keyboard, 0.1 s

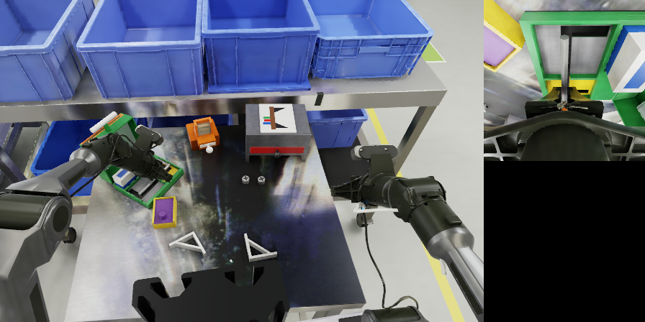R 260 576 424, -4 76 65, -100 0 -5, 20. L -229 693 564, 26 86 43, -85 0 53, 8. Camera 739, 0 76 66, 100 0 0

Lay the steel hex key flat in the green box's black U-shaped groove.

L> f2 x8
